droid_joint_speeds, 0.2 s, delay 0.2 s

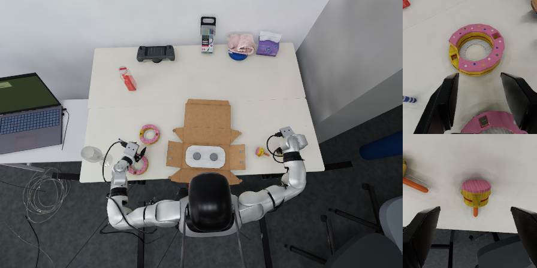R joints -53 -79 39 21 11 78 67, 241 -381 79, 6 -10 -99, 19 -98 11, 74. L joints 5 73 2 6 -48 9 -32, 291 306 65, 75 -33 -57, -48 -87 -12, 46. Camera 34 27 1016, 31 -1 -95, -4 -100 0

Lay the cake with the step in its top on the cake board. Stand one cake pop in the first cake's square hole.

[0.00, 0.00, 0.00, 0.00, 0.00, 0.00, 0.00, 0.08, -0.93, -0.16, -0.58, 0.46, 0.43, 0.11, -0.62, 0.44]
